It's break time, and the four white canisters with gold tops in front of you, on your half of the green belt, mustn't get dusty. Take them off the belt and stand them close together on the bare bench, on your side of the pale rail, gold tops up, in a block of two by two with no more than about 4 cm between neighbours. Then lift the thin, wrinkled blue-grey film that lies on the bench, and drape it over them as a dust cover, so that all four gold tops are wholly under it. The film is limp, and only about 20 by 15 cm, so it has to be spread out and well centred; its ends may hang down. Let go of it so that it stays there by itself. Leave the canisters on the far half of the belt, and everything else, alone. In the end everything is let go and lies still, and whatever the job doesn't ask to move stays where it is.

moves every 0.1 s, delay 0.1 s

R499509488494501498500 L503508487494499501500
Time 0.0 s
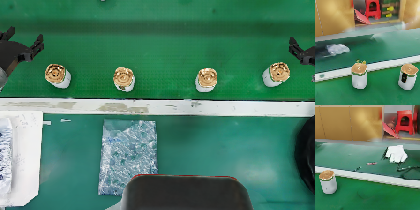C580 R588715324479559578597501526064e581678214 L426716326521559578597500474065e433678215

R498518477488502497500 L506517474488498502500
R496529463482502495500e507497488 L511528459482497504500
R496534455478502494500e511496488 L513533450478496505500e500498483
R501535452478502492500 L513534448478496505500e495497484
R501532455479503492500 L507532449479497506500
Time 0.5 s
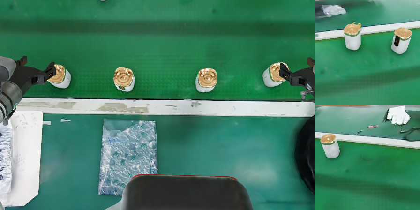C580 R586730305488583555598501521064e583677212 L432730304512583555598499481065e435678211

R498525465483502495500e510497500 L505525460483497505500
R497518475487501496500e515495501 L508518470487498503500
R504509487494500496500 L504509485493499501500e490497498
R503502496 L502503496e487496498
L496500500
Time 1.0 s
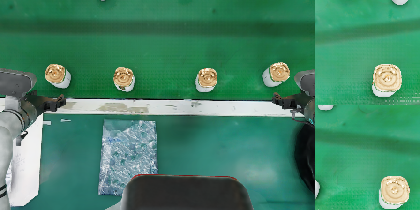C580 R584737296492591542598500519064e585676212 L434737294507591542599499483065e434677210

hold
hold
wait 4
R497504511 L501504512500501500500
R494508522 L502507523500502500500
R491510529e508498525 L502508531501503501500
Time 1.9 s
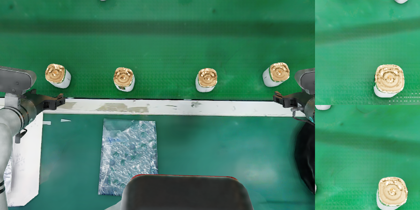C580 R585738299493591541598499519064e585676214 L434739297508591541598499482065e431677213

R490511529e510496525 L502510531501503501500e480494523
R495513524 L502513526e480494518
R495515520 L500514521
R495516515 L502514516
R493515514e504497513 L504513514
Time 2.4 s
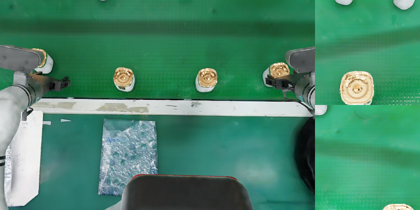C580 R582746310493591542598499519064e587675223 L435746309508591541598500480065e427675222

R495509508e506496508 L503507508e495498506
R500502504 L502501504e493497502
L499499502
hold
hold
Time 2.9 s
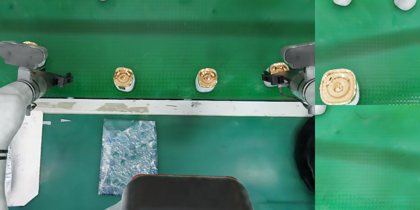C580 R582748312493591542598499519064e588675225 L436748311509591541598500480065e425675224

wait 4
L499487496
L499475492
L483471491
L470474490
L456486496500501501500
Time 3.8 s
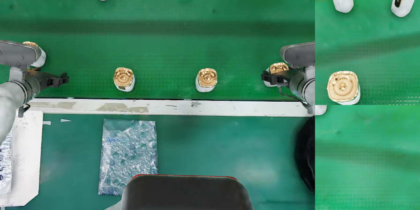C580 R581748313492591542598499519064e588675226 L431737308509591541598500480065e421673223

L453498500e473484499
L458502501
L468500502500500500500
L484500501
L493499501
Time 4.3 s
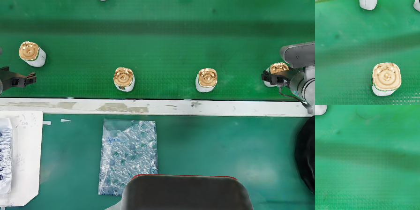C580 R581748313492591542598499519064e588675226 L414737309510591541597500478065e412668223

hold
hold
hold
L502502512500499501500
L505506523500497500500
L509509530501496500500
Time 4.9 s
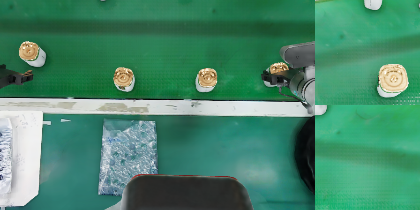C580 R581748313492591542598499519064e588675226 L414738313509591541598500480065e413667227

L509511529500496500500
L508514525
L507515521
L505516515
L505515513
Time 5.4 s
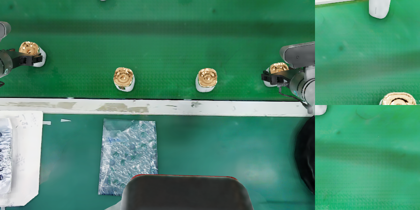C580 R581748313492591542598499519064e588675226 L417746325507591541599500484065e417667237

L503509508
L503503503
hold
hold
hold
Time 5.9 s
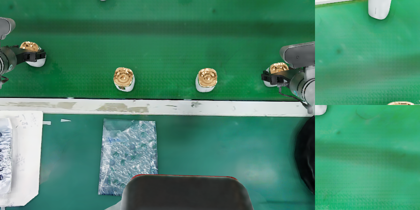C580 R581748313492591542598499519064e588675226 L417748326507591541599500484065e418667240

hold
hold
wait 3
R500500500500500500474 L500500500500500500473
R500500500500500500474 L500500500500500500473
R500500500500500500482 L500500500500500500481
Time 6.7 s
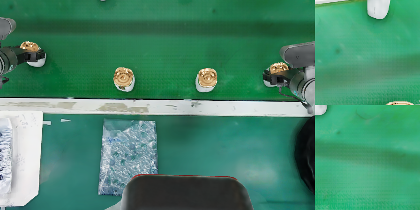C580 R581748313492591542598499519049e589674226 L418748326507591541599500483049e418667240

R500500500500500500490 L500500500500500500489
R500500500500500500490 L500500500500500500489
R500500500500500500490 L500500500500500500489
R498490498500496500490 L503487498500503500490
R495481496500492500490 L507473495500506500490
R490478493500487500490 L521471486501513500490
R487481488499483500490 L534478474500518500490
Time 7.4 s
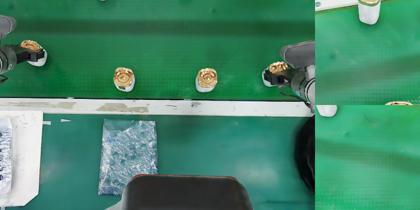C580 R577741310486591540594500533049e592673225 L425739322513590541595500469049e417668236

R481485483500480500490 L547492464499520500490
R478488481500478500490 L551499462500521500490
R472495476499477500490 L556503459499521499490
R471498476500478500490 L555502460499521499490
R469500474500478501490 L556501462500521500490
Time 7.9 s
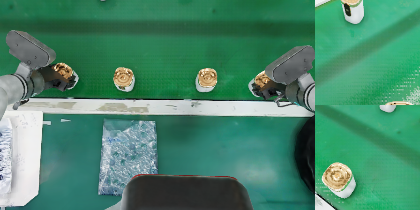C580 R565738301473591532576500565049e597671224 L449738304526591533579500438049e417670227

R470500474500477500490 L556501461500521500490
R469500474500477500490 L556501462500521500490
R468500475500477500490 L555501462499521500490
R468500476500477500490 L556500462500521499490
R468499477500477500490 L556499463500522499490
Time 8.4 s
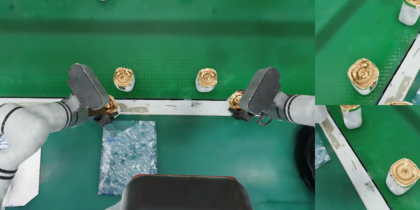C580 R547739287462591516539500592049e598670225 L480738282537591519546500411049e423674223

R468499477500478500490 L556500463500521500490
R468499477500478501490 L556499464500522500490
R471501480500480501490 L556499465500521499490e513503520
R476504484500482501490 L553499467501520499490e514501525
R481507489500488501490 L543502474501518500490
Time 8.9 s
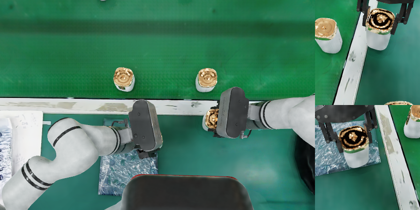C580 R535740278458591503507500600049e596670230 L505739264542591505513499401049e430676228

R484508492500493501490 L535504481501515500490
R487510496500496500490 L524510489501508500490
R490511497 L518514493e502497514
R491510499 L511516498e496495516
R493510499 L506515501
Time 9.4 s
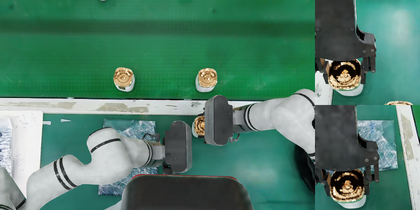C580 R530745276458591500500500600049e593671232 L517744257542591500500500400049e435676234

R496506499 L502509502
R498502499 L501502501
hold
hold
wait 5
R499500500500500500514 L500500500500500500514
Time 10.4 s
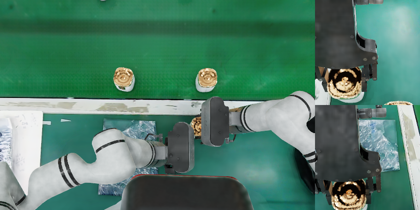C580 R529746275458591500500500600049e592672231 L517746257542591500500500400049e435676236

R499500500500500500509 L500500500500500500508
R500500500500500500506 L500500500500500500505
hold
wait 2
R505486500 L495488500
R510473501 L491475500
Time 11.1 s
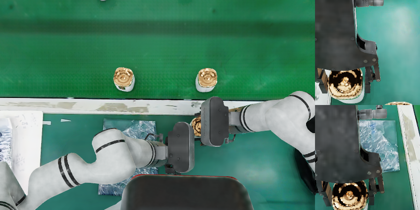C580 R529744275458591500501500600057e593671233 L517744257542591500500500400057e433674237

R519471516500499500507 L480472509500500500507
R526476529500498500507 L470475517500501501507e473483522
R531489545501498499505 L459488531500500502506e466478522
R532500553500498499500 L455499540
R529503555500498499500 L451504545
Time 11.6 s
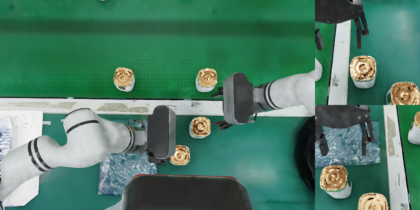C580 R542737291458591498497501600063e596664243 L503735269543590499499500400063e424668244

R525501551 L453503544
R519500540501499500500 L453503544500500500500
R514499532 L454503543
R506498517 L454502543
R501497507 L455501544
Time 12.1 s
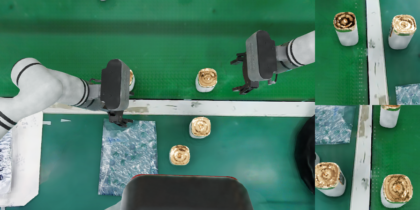C580 R551738308458591498495500600063e593656257 L481737291543590499497500400063e415659250

L460501540
L465501535
L473501526
L479500521
L490499510
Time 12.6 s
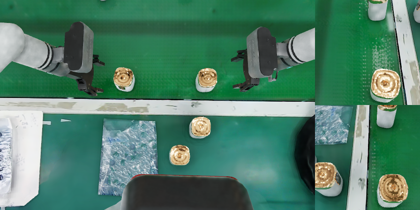C580 R551737309458591498495500600063e593656258 L465738307543590499498500400063e415653257

L497499504
hold
hold
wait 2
R488504499 L511503499
R477507498 L522507499
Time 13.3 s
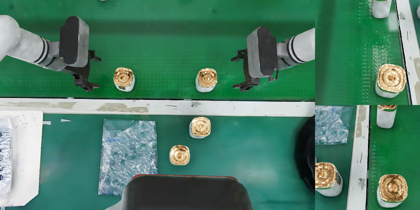C580 R551738309458591499496500600063e592656259 L465738308542591499499500400063e417653259

R468510496 L530510499
R469512496500498501500 L529512499
R474516497 L525515499
R479518498 L520517499
R483518497 L515517499
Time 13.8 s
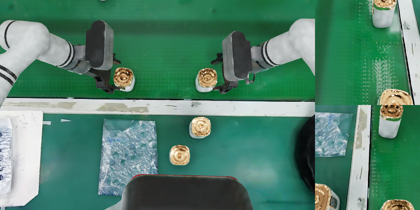C580 R538744308458591498495500600063e586659260 L478744308543590499499500400063e424656261

R484516498 L514516500
R491510498 L508510500
R496504499 L504503499
R499502499
hold
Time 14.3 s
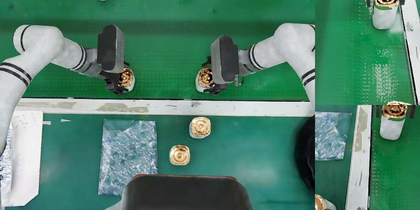C580 R534748308457590498494500600063e582660260 L481748308543590499498500400063e428658262

hold
hold
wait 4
R500500500500501500475 L500500500500500500475
R500500500500501500475 L500500500500500500475
R501500500500500500483 L500500500500500500482
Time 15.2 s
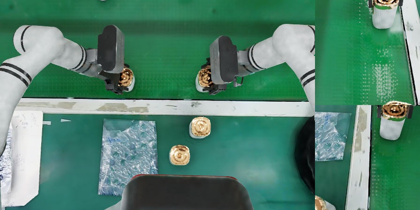C580 R534748307457590498495500600049e582660260 L481748308543590499498500400051e428658261

R501500500500500500490 L500500500500500500488
R501500500500500499490 L500500500500500500488
R501500500500500499490 L500500500500500500488
R501487500 L502492498
R501473500 L503483497
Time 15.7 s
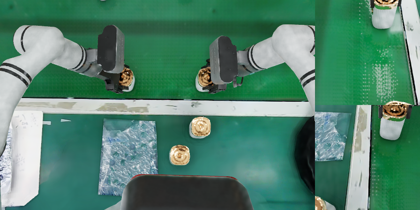C580 R533745307458591498495500600049e584659260 L482746307543590499499500400051e426658261

R501456502500501501490 L507480492
R502446501 L508482487
R503444492 L514486479
R504447482501500499490 L517489476
R508470459 L523496470
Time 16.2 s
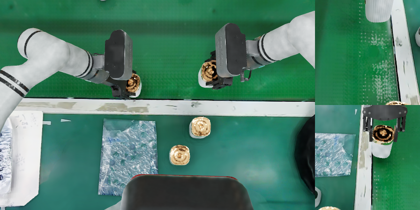C580 R534722303458591498497501600049e591658256 L488738299543590499499500400051e423659258

R511490443501501500490 L526502467
R514502431 L528504466500500500490
R512502434 L528503468
R511502434499501500490 L527503471
R511502434 L526504473
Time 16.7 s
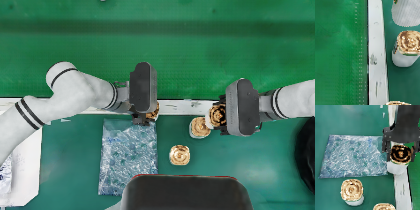C580 R537719272457590499497500600049e601664235 L501740283542591500500500400051e424664252

R509523450499502499490 L523504479
R507544467 L522505483
R501549486500503501490 L520507490
R496546495500504501490 L521509495
R486534501 L517508500
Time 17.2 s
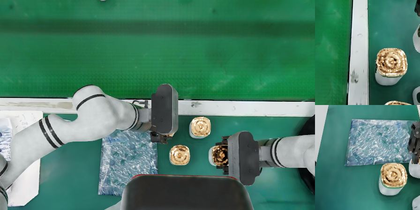C580 R540738257459591500499500600049e600669214 L510744276542591500499500400051e430668249

R477524500 L516505500
R476514501 L513504500
R480508501 L512503500
R483504502 L511502500e504495511
R485502502 L510501500e502493512
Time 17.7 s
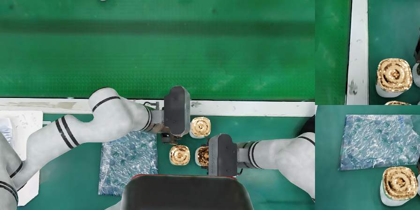C580 R531746257458591500501500600049e594673212 L517746275542591499500500400051e435669251

R491500502 L505500502
R496500501 L501500502
hold
hold
R499500500500500500514 L500500501500499500514
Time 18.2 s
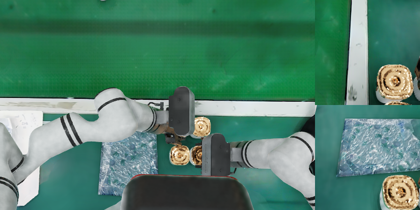C580 R529746257458591500501500600049e592674213 L518746275542591500499500400051e436668253

R499500500500500500509 L500500501500499500506
R499500500500500500506
hold
hold
hold
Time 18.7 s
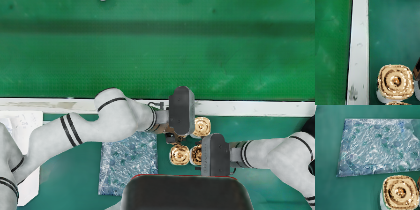C580 R529747257458591500501500600057e593673213 L518746276542591500500500400057e434667253

hold
R504488500 L496487500
R507477500 L491473499
R518471502500499500507 L475472503498501500500
R527469503500499500507 L460477504495502500500
R542480508500500499505 L445497507492501501485
R552491510 L440514506489502501485
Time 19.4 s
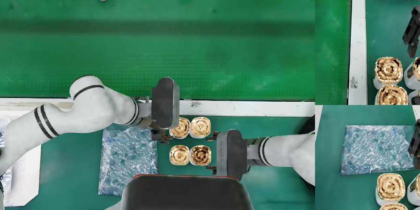C580 R538733259457590501500499600063e599669214 L505736276543590493496494400053e426663255

R552497511 L443524506489501501489
R545497509 L454524504490500500500
R535497506 L467520502492500500500
R528498505 L475515502494500500500
R515499502 L489506502497500499500
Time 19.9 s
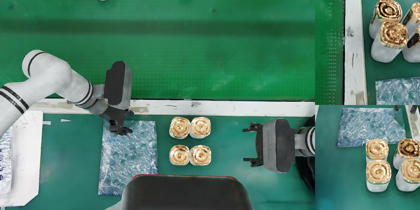C580 R559732264458591501500500600063e609662214 L482748279541588478493479403042e420659255

R506500500 L498501500
L503498500
hold
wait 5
L502510500
L505521501
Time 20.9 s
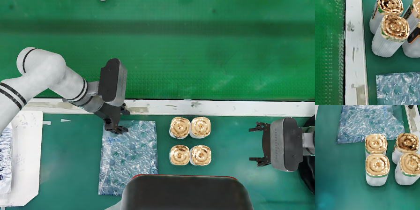C580 R560732264458591500501500600063e610661214 L482749279542588477493478403042e422660255

L504523500
L503519500
L501514500
L501509500
L501507500500500500489
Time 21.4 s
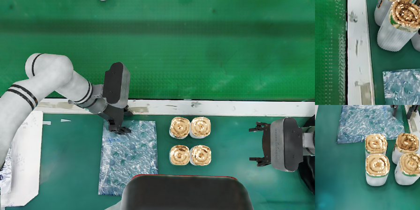C580 R560732264458591500501500600063e610661214 L483757279542588477493478403042e427662256

L501506500500500500489
L501505500500500500481
L501503501500500500486
L500502501500500500481
L501502501501500500488
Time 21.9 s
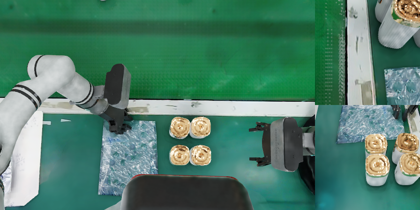C580 R560732264458591500501500600063e610661214 L483760279542588477493477403017e428663256

L500502500501500500483
L499501499500500500488
L499501499500500501492
L499501500500500501492
L499501500500500500492
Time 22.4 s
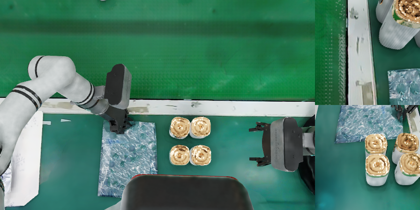C580 R560732264458591500501500600063e610661214 L483760279542588477493478403009e428663256

hold
hold
hold
L500491497
L501483495
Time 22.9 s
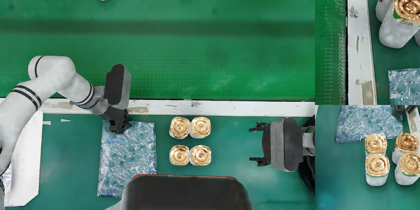C580 R560732264458591500501500600063e610661214 L484757279543587477494478403009e426662255

L497475486497501501492
L495471479494501501492
L497461471493501501492
L498454466492500501492
L498450464491501500492
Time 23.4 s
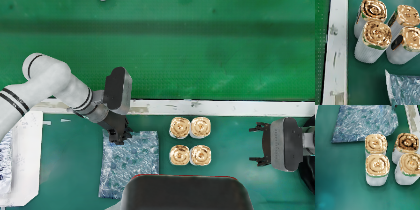C580 R560732264458591500501500600063e610661214 L485740267542585469494468405009e418659253

L497450465490501500492
L499449464491500500492
L499449463491500500492
L512454467491501500492e501497505
L526459472492502500492e515501515
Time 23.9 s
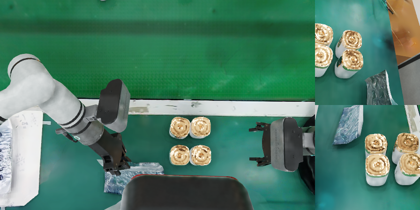C580 R560732264458591500501500600063e610661214 L488713247542578453495451413009e416655255

L548473482496504499492
L558487493499504499492
L565495499501504498492
L565498501501504498492
L550506515504504499492
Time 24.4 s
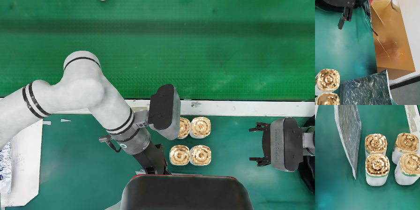C580 R560732264458591500501500600063e610661214 L515707244541576450491449415009e431656264

L534513529508503499492
L515521540510501500492
L505523543511500500492
L499528544511499501492
L499530541511500501492
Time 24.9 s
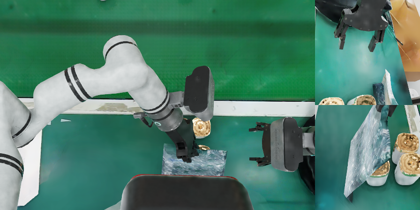C580 R560732264458591500501500600063e610661214 L524718263541583462488464407009e444654269

L499533540510500501492
L500533539510500501492
L499530535510500501492
L500526530509500500492
L500522525507500500492
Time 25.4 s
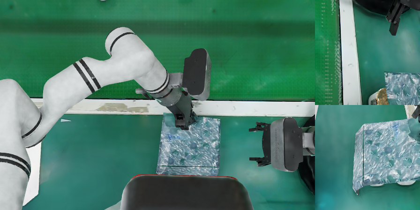C580 R560732264458591500501500600063e610661214 L523734284541589479489482402009e448654269

L500519521505500501492
L500515517505500501492
L500512515504500500492
L500507508e503496503
L501502502e500496503
